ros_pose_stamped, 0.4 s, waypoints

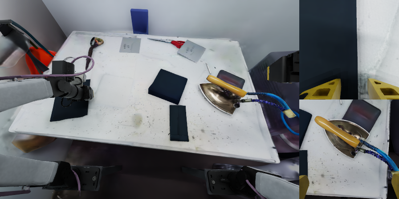R 273 -356 299, 44 -2 -90, -2 -100 1, 94. L 354 344 23, 39 8 -92, 18 -98 -1, 30. Camera 63 12 552, 46 2 -89, 2 -100 -1
right_pose: {position: {x: 0.2728, y: -0.3555, z: 0.2994}, orientation: {x: 0.974, y: -0.010, z: 0.228, w: 0.005}}
right_gripper: {position: 0.0941}
left_pose: {position: {x: 0.3537, y: 0.3437, z: 0.0232}, orientation: {x: -0.976, y: -0.089, z: -0.200, w: 0.022}}
left_gripper: {position: 0.0299}

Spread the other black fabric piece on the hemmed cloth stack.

right_pose: {position: {x: 0.2702, y: -0.3459, z: 0.2932}, orientation: {x: 0.973, y: -0.012, z: 0.230, w: 0.006}}
right_gripper: {position: 0.0944}
left_pose: {position: {x: 0.3495, y: 0.3440, z: 0.0616}, orientation: {x: -0.976, y: -0.084, z: -0.201, w: 0.021}}
left_gripper: {position: 0.0447}
